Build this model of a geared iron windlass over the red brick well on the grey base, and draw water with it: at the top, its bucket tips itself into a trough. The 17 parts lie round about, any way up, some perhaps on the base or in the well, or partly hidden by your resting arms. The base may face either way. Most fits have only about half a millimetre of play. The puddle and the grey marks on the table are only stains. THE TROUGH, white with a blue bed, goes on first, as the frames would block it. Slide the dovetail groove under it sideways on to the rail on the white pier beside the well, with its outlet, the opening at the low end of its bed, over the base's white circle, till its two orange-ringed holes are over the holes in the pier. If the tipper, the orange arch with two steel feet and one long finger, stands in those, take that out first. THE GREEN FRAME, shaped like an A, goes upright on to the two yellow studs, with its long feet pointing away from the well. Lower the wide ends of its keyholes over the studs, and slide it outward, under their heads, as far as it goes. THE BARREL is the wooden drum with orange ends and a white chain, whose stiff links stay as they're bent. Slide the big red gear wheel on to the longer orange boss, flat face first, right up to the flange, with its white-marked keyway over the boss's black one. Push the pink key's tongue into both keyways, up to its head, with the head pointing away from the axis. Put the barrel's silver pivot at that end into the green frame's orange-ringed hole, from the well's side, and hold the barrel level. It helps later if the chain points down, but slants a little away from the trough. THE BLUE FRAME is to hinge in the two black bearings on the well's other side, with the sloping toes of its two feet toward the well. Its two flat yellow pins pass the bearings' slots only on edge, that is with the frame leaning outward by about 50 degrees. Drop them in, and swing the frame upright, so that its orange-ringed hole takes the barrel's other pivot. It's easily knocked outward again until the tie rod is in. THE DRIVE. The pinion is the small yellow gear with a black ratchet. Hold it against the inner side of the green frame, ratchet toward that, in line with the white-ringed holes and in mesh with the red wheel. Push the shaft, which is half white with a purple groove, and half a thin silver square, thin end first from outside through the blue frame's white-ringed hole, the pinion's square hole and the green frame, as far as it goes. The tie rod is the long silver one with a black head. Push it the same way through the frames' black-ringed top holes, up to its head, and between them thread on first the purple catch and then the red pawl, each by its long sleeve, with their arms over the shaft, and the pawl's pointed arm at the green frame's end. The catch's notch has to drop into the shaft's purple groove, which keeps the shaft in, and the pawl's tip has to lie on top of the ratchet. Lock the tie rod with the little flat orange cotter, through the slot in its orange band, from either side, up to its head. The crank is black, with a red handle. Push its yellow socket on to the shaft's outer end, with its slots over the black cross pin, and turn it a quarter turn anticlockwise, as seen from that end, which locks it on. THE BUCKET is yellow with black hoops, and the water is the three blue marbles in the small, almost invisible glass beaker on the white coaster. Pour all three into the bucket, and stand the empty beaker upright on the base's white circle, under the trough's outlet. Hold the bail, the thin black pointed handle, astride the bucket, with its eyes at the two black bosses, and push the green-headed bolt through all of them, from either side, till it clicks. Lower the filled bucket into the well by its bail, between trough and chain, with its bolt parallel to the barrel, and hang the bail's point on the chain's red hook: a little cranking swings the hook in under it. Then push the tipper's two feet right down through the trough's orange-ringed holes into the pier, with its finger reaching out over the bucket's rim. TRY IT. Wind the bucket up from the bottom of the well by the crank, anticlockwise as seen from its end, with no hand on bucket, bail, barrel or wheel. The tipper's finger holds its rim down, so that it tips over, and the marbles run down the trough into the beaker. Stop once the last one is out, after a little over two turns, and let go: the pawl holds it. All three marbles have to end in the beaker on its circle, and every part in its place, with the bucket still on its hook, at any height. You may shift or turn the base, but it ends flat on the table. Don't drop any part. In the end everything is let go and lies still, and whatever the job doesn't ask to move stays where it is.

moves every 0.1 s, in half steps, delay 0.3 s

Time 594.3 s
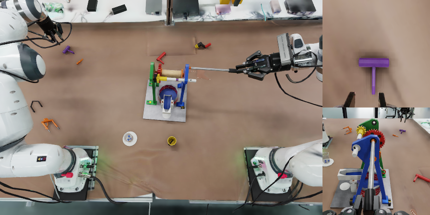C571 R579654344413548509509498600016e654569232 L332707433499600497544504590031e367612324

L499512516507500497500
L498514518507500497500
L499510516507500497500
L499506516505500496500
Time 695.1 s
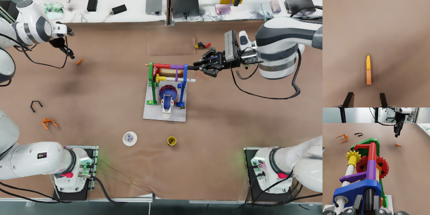C571 R533654349413548509508497600016e640565252 L350713408501600500582499443033e368588307

R504500498
R504500498
R504500498
R504500498
R504500498
R504500498
R504500498 L502520497499498502500
R504500498 L502540497
R504500498 L502558497499498504500
R504500498 L504568501
R504500498 L506554502499498504500
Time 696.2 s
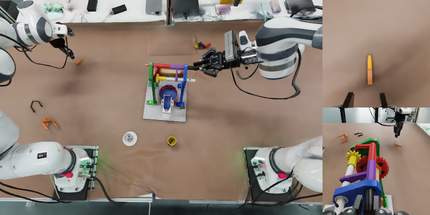C571 R533654349413548509508497600016e640565252 L350714408500600500582500443033e368588307

R504500498 L508544503
R504500498 L507534504
R504500498 L504522505
R504500498 L502520504
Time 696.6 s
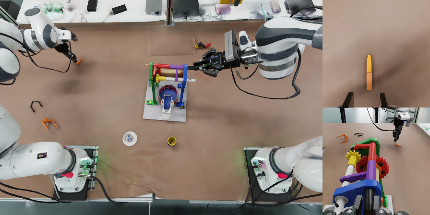C571 R533654349413548509508497600016e640565252 L349723407499600500583501444033e368591310

R504500498 L501518506
R504500498 L501516506
R504500498 L501518506
R504500498 L501518506
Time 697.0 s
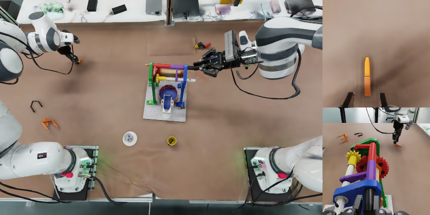C571 R533654349413548509508497600016e640565252 L350727407499600500583501444033e368593312

R504500498 L501516506
R504500498 L501516506
R503500499 L500514507
L500510507
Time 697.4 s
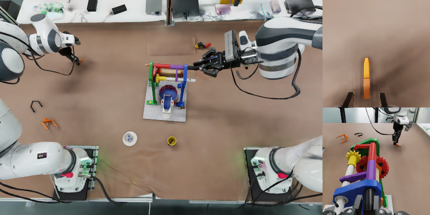C571 R533654349413548509508497600016e640565252 L350729407499600500583501444033e368594313

L500506507
L500502507
L500500507
L500500507
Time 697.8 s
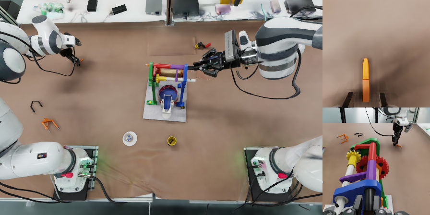C571 R533654349413548509508497600016e640565252 L350732407499600500583501444033e367595313

L500502507
L499502504
hold
hold
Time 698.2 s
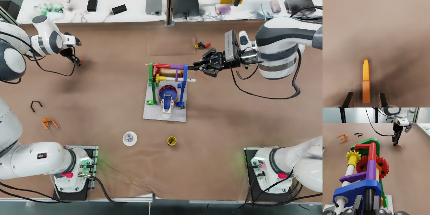C571 R534654349413548509508497600016e640565252 L350732407498600500583501444033e368595313

hold
L498500499497500501467
L498500499497500501467
L498500499498500499468
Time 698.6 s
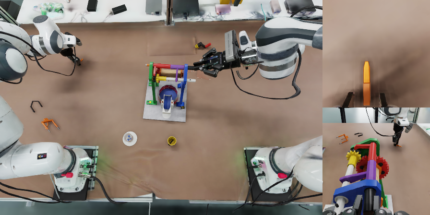C571 R534654349413548509508497600016e640565252 L350732408498600500583502444033e368596314

L499500497498500499483
L501500496498500499493
L501500496498500499493
L501500496498500499493
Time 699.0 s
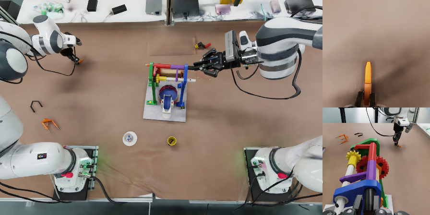C571 R534654349413548509508497600016e640565252 L350732408498600500583502444008e368596314

L501500496
L501500496
L501500496
L501500496
L501500496
L502500497
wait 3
L501480498
L501460498
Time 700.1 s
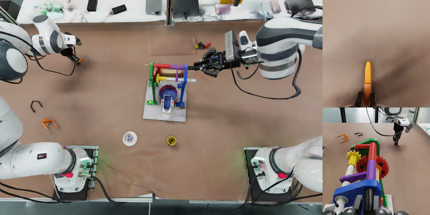C571 R534654349413548509508497600016e640565252 L350732408498600500583502444008e368596314

L515436496501506503493
L530416491503514507493
L557398480506528513493
L580388470506540516493
L595390458507546519493
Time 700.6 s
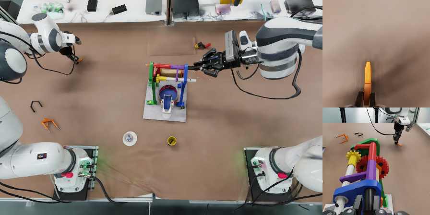C571 R534654349413548509508497600016e640565252 L350729409497600499583502444008e369594313

L600392451507550519493
L597400449508550520493
L591406450508552520493
L590412452509552518493
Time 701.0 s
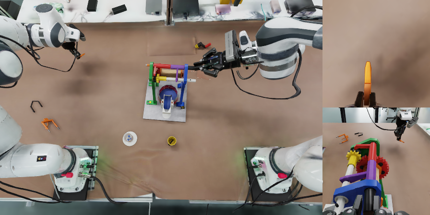C571 R534654349413548509508497600016e640565252 L359716409490600502573509432008e374587307

L592414456509552518493
L593418459509554518493
L592420460509554518493
L592422460508554517493
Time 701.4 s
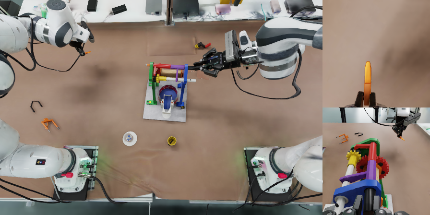C571 R534654349413548509508497600016e640565252 L375702404480597510549519415008e380578295

L592424460508554517493
L590424459507554519493
L588426458508554520493
L588426458507554522493
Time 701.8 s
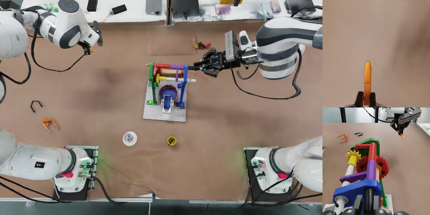C571 R534654349413548509508497600016e640565252 L390691401474594520524527407008e384572286

L588428458507554522493
L588430458507554522493
L587432460507554522493
L586434459507554522493
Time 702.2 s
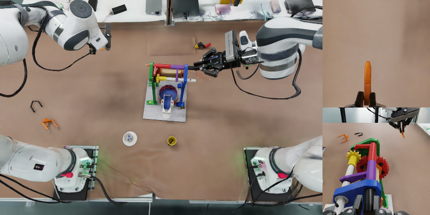C571 R534654349413548509508497600016e640565252 L402682399472591530501531405008e386569279

L586434459507554522493
L583436459507552522493
L580440460507550522493
L558452467505538518493
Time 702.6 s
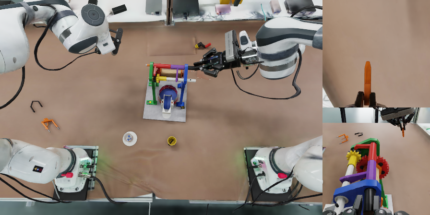C571 R534654349413548509508497600016e640565252 L419672395472586542470533411008e387567271

L557456466505538518493
L561454466505542518493
L551462471504536515493
L558458467506538516493
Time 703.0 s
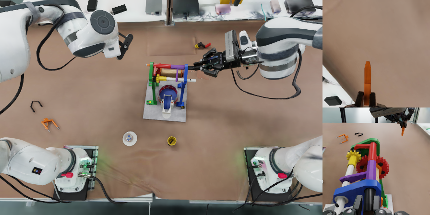C571 R534654349413548509508497600016e640565252 L431664391474582550448532421008e387566266

L564454466508542517493
L554462469507536514493
L561460466507540514493
L568458466506542516493
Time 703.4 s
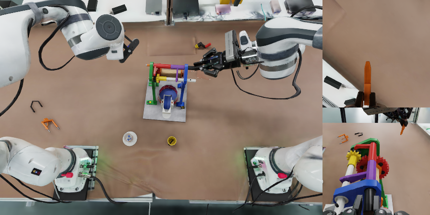C571 R534654349413548509508497600016e640565252 L440659389477579556433529431008e388565263

L557464468506538513493
L566460467507540514493
L571458466509544516493
L561464471507538512493
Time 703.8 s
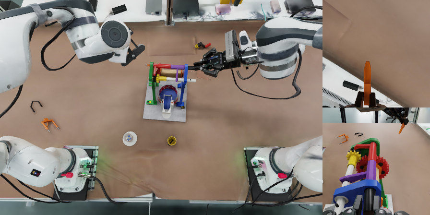C571 R534654349413548509508497600016e640565252 L449654385481576562421525444008e388565260

L566462467507540514493
L571460466507544514493
L561466471506538513493
L567464465507540514493
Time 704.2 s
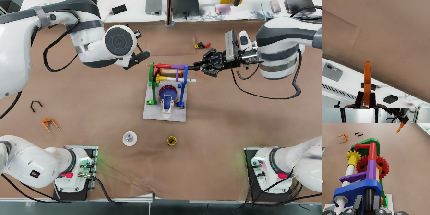C571 R534654349413548509508497600016e640565252 L458649382487574566411520459008e388565258

L573462462509542516493
L563466467508536513493
L565468464508538513493
L563470463508538513493
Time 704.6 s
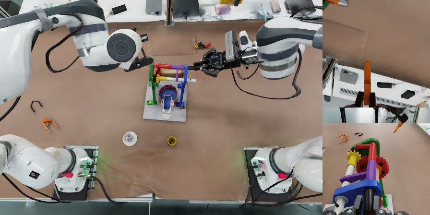C571 R534654349413548509508497600016e640565252 L467646378493572569404514476008e388564256

L552474470505532511493
L546478468506528509493
L542480470506526509493
L536482471506524506493
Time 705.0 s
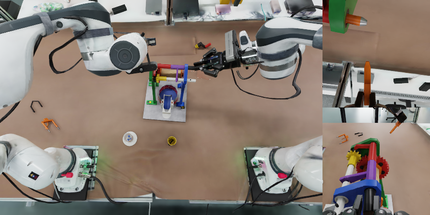C571 R534654349413548509508497600016e640565252 L476643374500570572401509492008e388564255

L529490471504520505493
L519494472505516503493
L513498473505512503493
L509504472503510502493
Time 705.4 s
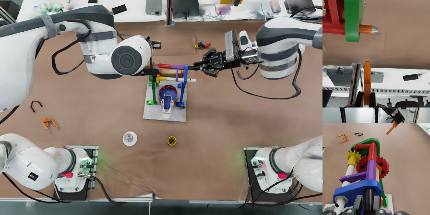C571 R534654349413548509508497600016e640565252 L482641371504569572400505501008e388564254

L504508472502508501493
L501510469503508499493
L500508471503506499493
L501504474504506498493
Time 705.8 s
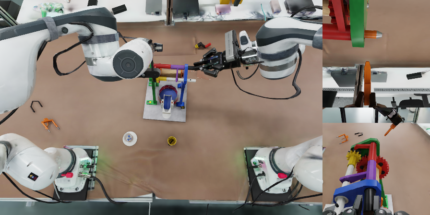C571 R534654349413548509508497600016e640565252 L483642369505569573400503504008e388564254

L501498477504506498493
L502494479502506497493
L501494481502506497493
L501494481502504497493
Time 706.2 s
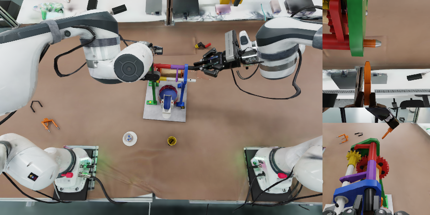C571 R534654349413548509508497600016e640565252 L483644368505569572400502505008e388564254

L501494481
L501494481
L501494481
L501494481
L499494483
L499496487
L499496494
hold
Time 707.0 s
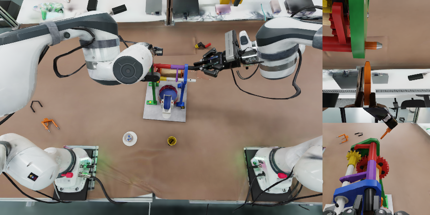C571 R534654349413548509508497600016e640565252 L484644367506568573400503506008e388564253

hold
L502502504
L504504505
L502504504
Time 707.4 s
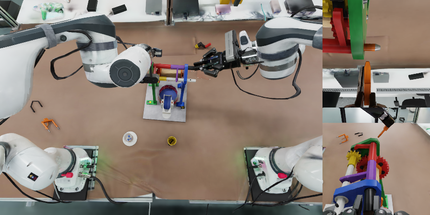C571 R534654349413548508508497600016e640565252 L483643365507568573400503507008e387564251

L504502505
L504502505
L504502505
L504502505
L504502505
L504502505
L504502505
L504502505
L502502504
L502502504
L502502504
L502502504
L502502504
L502502504
L502502504
L502502504
L502502504
L502500504
L502498504
L502496504
L502496504
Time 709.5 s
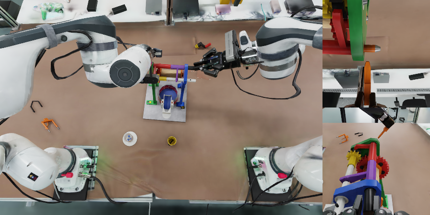C571 R534654349413548509508497600016e640565252 L483644365507568573400503507008e387564251

hold
hold
hold
hold
hold
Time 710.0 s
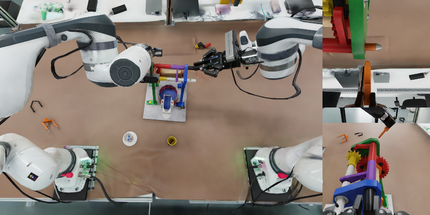C571 R534654349413548509508497600016e640565252 L484643365508568573400504507008e387564252

hold
L499502497499502502493
L499504497
L498504496496504502493
L499506494494504501493
L499508494492506502493
L498510492492506502493
L499512487489504502493
L500512486487504501493
L499512483487504501493
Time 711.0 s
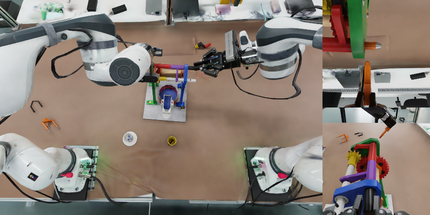C571 R534654349413548509508497600016e640565252 L484643366508568573400503508008e387564252

L501512484488504499493
L499512483488504499493
L501514481487506501493
L501512481488504499493
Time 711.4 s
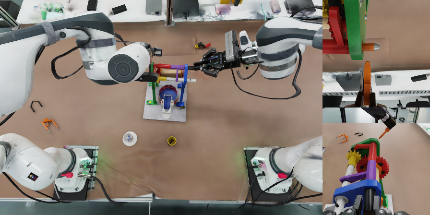C571 R534654349413548509508497600016e640565252 L483644366509570571400503510008e387564252

L501512481490504501493
L501510481491502499493
L501510481493502500493
L501510481493502500493
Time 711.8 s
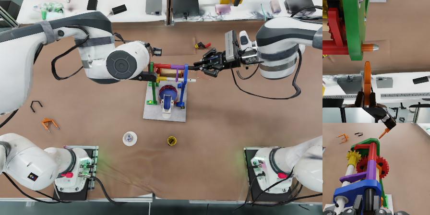C571 R534654349413548509508497600016e640565252 L483644366510571569401503511008e387564252

L501510481493502500493
L501510481493502500493
L501510481493502500493
L499510483493502500493
L498508484493502500493
L498506489
L497504491
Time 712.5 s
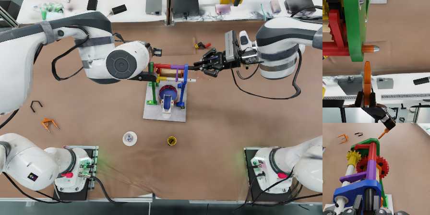C571 R534654349413548508508497600016e640565252 L484645365510572568401503512008e387564252

L496502492
L496502492
L497502493
L498502492
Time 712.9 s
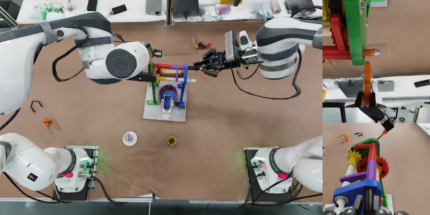C571 R534654349413548508508497600016e640565252 L484645365510573567401503512008e387564252

L498502492
L498502492
L497502493
L497502493
L497502493
L496500495
L496498495
L496498495
L498496496
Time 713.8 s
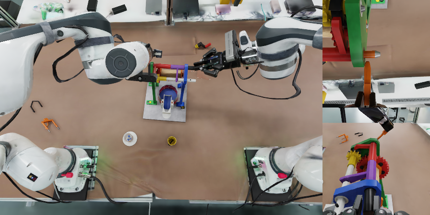C571 R534654349413548508508497600016e640565252 L484646364510574566401503512008e387564252

L498496496
L498496496
L498496496
L498496496
L498496496
L498496496
L497496498
L497496498
L497496498
L497498498
L497498498
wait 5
L498502499
hold
L498504499
L499504497
L499504497
hold
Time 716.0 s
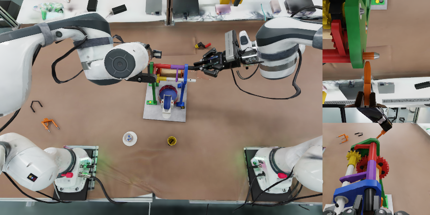C571 R534654349413548508508497600016e640565252 L483646363510574566401503512008e386564252

L501502498
L501502498
L502502497
L502502497
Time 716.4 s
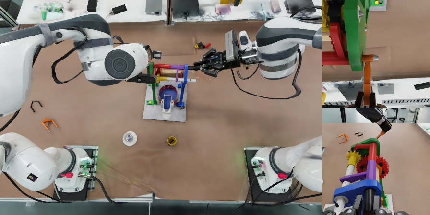C571 R534654349413548508508497600016e640565252 L483647363510574566401503512008e386564252

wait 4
L501502498
L501504496
L501504496
L501504496
L501504496
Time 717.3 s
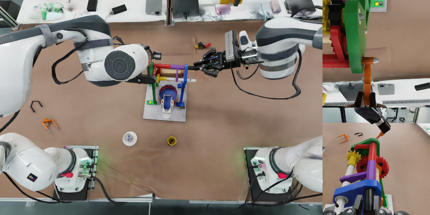C571 R534654349413548508508497600016e640565252 L483647362511575566401503513008e386564252

L499504494
L500508493
L499510490
L501512488
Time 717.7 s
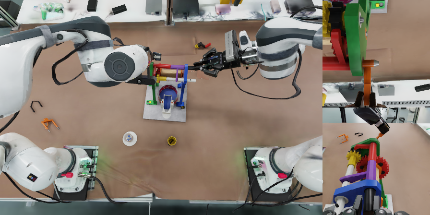C571 R534654349413548508508497600016e640565252 L483648362511575566401503512008e386564251

L500516486
L499518483
L501522481
L499524480
L500526478
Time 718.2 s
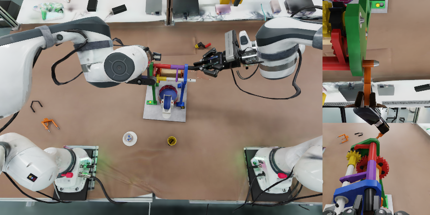C571 R534654348413548508508497600016e640565252 L483648362511574566401504512008e386564251

L498528477
L499530476
L501532474
L499534473
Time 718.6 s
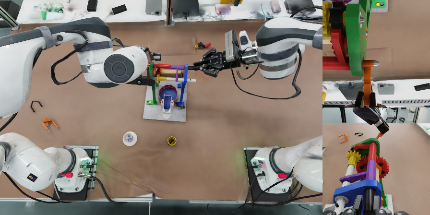C571 R534654348413548508508497600016e640565252 L483648362511574567401504512008e386564251

L499534473
L499534473
L499534473
L499534473
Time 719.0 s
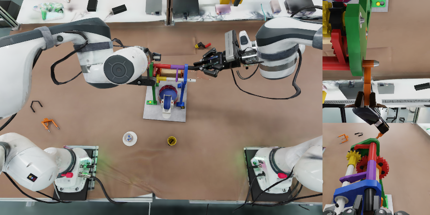C571 R534654348413548508508497600016e640565252 L483648361511573567401504512008e386564251

L499534473
L499534473
L499534473
L499534473
L499534473
L499534473
L499534473
L499534473
L499534473
L500500500500500500493
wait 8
Le500500500
Le500500500
Le500500500
Le500500500
hold
hold
hold
hold
Re500500500
Re500500500
Re500500500
Re500500500
hold
hold
hold
hold
hold
L502500501
hold
L503498502501500503493
L503498502
L502498504
L504498505499502504493
L504498505
L504498505
L504498505
L504498505
L504498505
L504498505
L504498505
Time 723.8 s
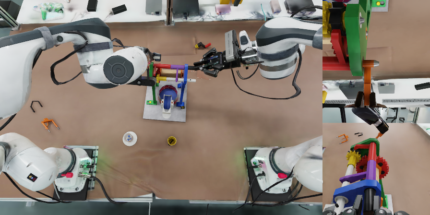C571 R534654349413548509508497600016e640565252 L483648361511573567401504512008e385564251

L502498504
L502498504
L502498504
L502498504
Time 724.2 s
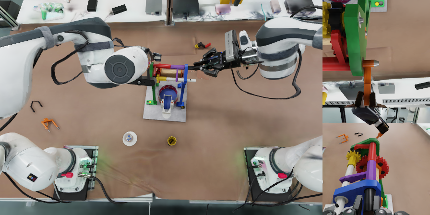C571 R534654349413548509508497600016e640565252 L483647361511574567401503513008e386564251

L502498504
L502498504
L502498504
L502498504
L502498504
L502498504
L502498504
L502498504
L502498504
L502498504
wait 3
L499510494
